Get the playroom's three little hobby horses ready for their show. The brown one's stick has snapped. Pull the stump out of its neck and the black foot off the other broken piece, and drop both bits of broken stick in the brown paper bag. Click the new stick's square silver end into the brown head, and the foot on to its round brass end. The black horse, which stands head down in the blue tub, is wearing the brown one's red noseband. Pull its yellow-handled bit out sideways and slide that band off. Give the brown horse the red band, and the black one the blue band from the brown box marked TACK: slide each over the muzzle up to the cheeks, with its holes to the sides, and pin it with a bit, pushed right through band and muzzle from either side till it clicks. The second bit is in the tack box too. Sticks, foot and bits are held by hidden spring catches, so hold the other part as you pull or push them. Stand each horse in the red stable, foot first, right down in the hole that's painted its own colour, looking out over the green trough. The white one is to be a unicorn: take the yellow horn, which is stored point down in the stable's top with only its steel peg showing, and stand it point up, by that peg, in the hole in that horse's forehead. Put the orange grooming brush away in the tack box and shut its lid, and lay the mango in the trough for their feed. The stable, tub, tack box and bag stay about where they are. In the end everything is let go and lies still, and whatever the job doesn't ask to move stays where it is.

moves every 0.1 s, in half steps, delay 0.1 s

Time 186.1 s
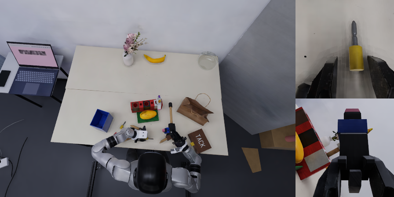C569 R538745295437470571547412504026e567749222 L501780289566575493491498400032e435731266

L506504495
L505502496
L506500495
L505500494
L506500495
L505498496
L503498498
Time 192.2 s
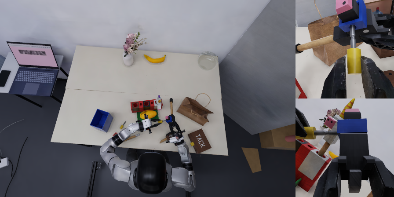C569 R539740309461470587579441515026e562752224 L524742309596509525525508403014e444741268

L514488499
L513488501
L513490501
L514488502
L516488501
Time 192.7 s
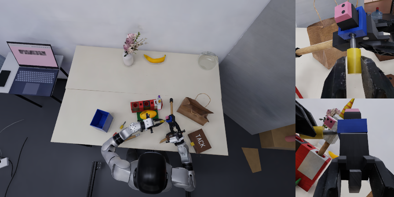C569 R539740309461470587580441515026e562752224 L527740309596509525524508403014e445740270

L514488502
L514488502
L514488502
L514488502
L514488502
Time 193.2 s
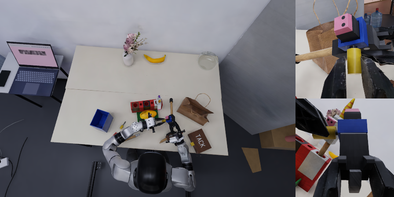C569 R538740309461470587579441515026e562752224 L529738310596509525524508403014e447740272

L512490503
L508492501
L506494501
L503496500
L503494500
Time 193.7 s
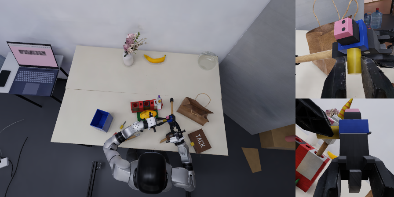C569 R539740309462469587580442514026e562752224 L530737310596510525524507403014e448740273

L504494499
L503494500
L503496500
L503496500
L497498500500500500514
L493502500500498500514
L493502497499500498511
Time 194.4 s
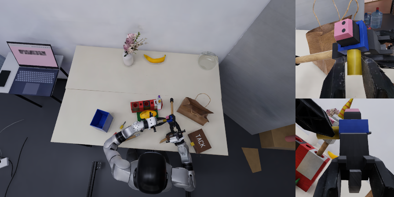C569 R539740309461470587580441515026e562752224 L530737311596510526526508404025e448740273

L494502495
R506500501 L490498493
R504500502 L484492492
R507500500502500499490 L472484488507504503500
R510498500500500497490 L465480486514508505500
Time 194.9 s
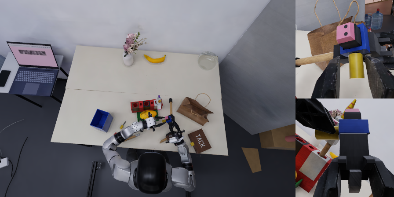C569 R538740309460470587579441516026e564751224 L528735309596509525524509403026e446739272

R527488486501486482490 L464490484532516514500
R542474472501474467490 L470498482547524518500
R542456445503458446490 L479514485565532525500
R534442428503450436490 L486526491573536529500
R501448423504442428490 L490534493578538532500
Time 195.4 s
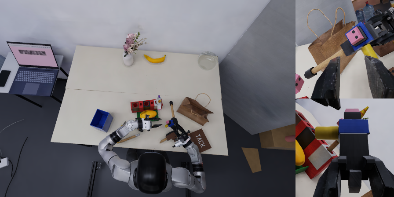C569 R543738300432491573549420536026e576740224 L523733306599513509503544410026e443735272

R472456427507440428490 L489538491578538532500
R456484450506448436490 L487536492566532529500
R456506470503456443490 L486534495555528524500
R470512490503474463490 L489526498536518519500
R484516499500486476490 L491522501522510514500
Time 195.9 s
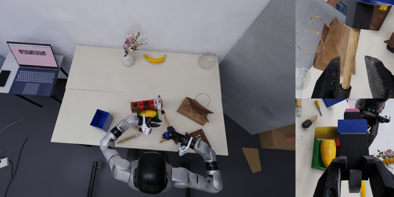C569 R534736288413529540490410542026e586723227 L522738304596528495474579444026e445733276

R499506506499498491490 L492516503509502509500
R504498509 L494512505502500506500
R508494511 L494510505
R508492511 L494508505
R508492511503506500490 L494508505
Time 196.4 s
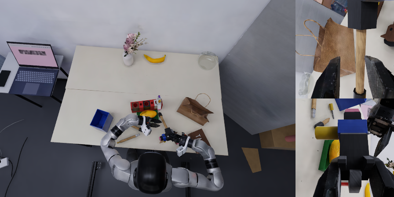C569 R533737287413533537485411543026e586722229 L522739303595531494470580449026e446732276

R508492511503506500490 L494506505
R508492511 L495506504
R506494508 L497504502
R504494505
R500496503
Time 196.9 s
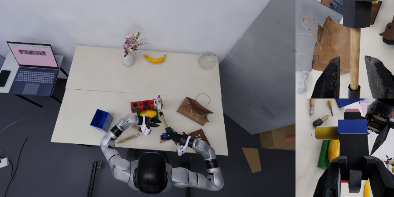C569 R534737288414533539485411543026e586722229 L521739304594532495470580448026e445732276

hold
hold
hold
hold
L516506495501500494513
L531512492503498490513
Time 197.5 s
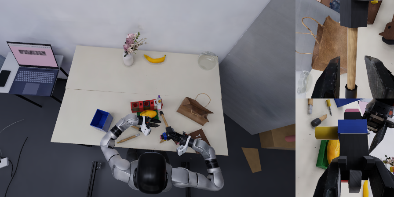C569 R534736289414532539486411543026e586722229 L522740304595532495470580448032e446733276

L550518491503500490507
L559520492504500495500
L552516494
L539512499
L524506500
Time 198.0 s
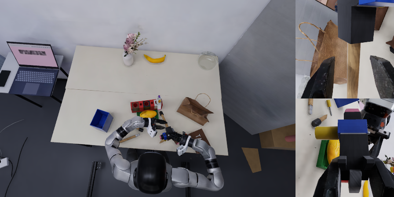C569 R534737288414532539486411543026e586722229 L532743302596527496474581448038e451737277

L519502499
L512500499
L509498499
L506496498
L506496498
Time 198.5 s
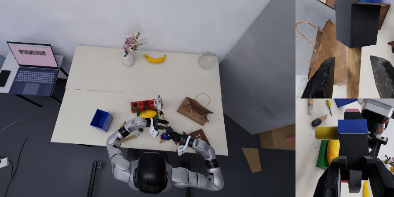C569 R534737288414532539486411543026e586722229 L533745303596528496474581448038e453737278

L505494496
L505494496
L503496498
L503496498
L502498496
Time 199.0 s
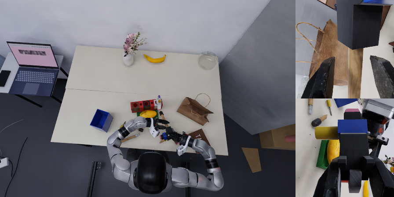C569 R534737288414532539486411543026e586722229 L534744303596528496474582448038e453737278

hold
L500498497500500500461
L500500500500500500461
L500502500500500500475
L500500503500500500486
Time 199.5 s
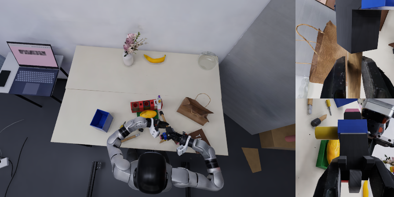C569 R534736289414532539486411543026e586722229 L534744302596528496474582449015e453737278

L500500503500500500486
L498500501500500500486
L500500500
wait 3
R502500499500500500522
R502500499500500500522
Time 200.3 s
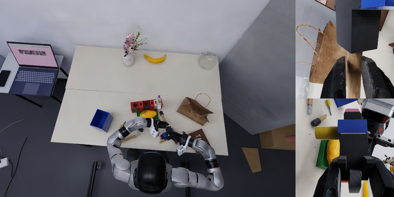C569 R534736289414532539486411542028e586722229 L534744302596528496474582449015e453737278

R500500500500500500518
hold
hold
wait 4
R507500500
R513498501
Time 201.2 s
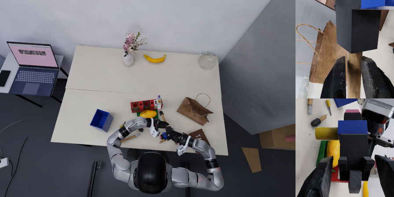C569 R534737289414532539486411543046e586722230 L534744302596528496474582449015e453737278

R527496507500502503500 L498500501
R538496512 L496498501499498498490
R542500534497508512500 L474490494495492494490
R538506549494514519500 L453480490493486490490
R518512569486524535500 L419456484489476481490
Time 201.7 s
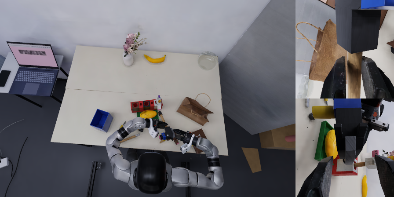C569 R541736294414527543493410543046e586724232 L529744302596527500477581446015e448736273

R500520574480530544500 L402438477487472472490
R479522577473532552500 L392420477484462465490
R467522571469530552500 L401402476484458457490
R452532567467520546500 L426384494480448452490
R443538564468512538500 L454374511477440448490
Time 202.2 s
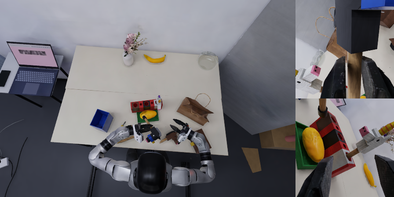C569 R536740310419505558535424555046e581736240 L507731298596507529515573434015e432732260

R443548564473506527500 L501380539474434444490e502498506
R449558559476502518500 L529400560470432448490e542532578
R461550545484500509500 L547440589465434451490
R471542531490498503500 L548494606455434461490
R483524515 L521540628454436467490
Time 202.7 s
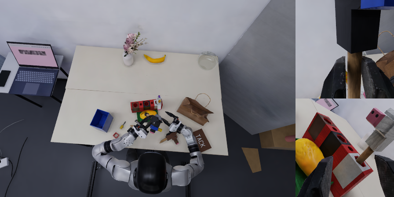C569 R526749322420502560548440564046e572744250 L513704311568477570572540443015e439734267

R488508504 L495560640458436469490
R492500499 L453568640466438470490
R492496499 L440560628475444469490
R492494499 L429550603484454475490
R492494499 L435542584488462479490
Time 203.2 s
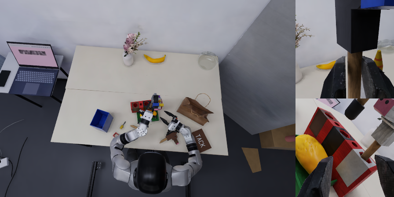C569 R525751323420502560547441565046e571745251 L507718338529488595596508472015e457743275

R493496497 L453526554495476486490
R496496498 L470516534497486492490
R497496500 L486506515500494497490
L496500505
hold
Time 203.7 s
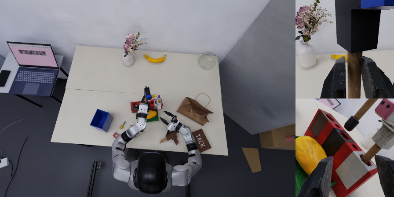C569 R525750322419502559546440565046e571745252 L500722345516491598599501484015e459744274

hold
hold
hold
hold
hold
hold
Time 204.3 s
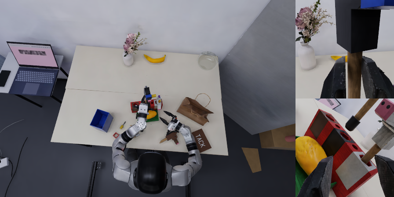C569 R525750322419502559546440565046e571745252 L500721345516490598599501484015e459744274

hold
L503500500505500496490
L501500502510500493490
L500502500510500493490
L498502501505500496490
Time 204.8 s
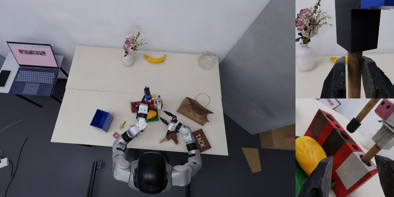C569 R525750322419502559546440565046e571745252 L500722346516486598599498484015e460745274

L500508500
L503514500
L503520500
L503522500
L503524500
